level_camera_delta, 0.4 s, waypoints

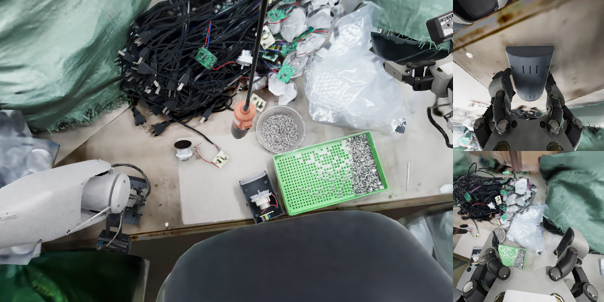R 331 683 307, -33 57 75, 91 -1 41, 121. L -237 1003 68, -1 100 -1, -98 -1 18, 63. Camera 1023, 0 98 18, 100 0 0

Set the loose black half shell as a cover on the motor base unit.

L567417500502489500459
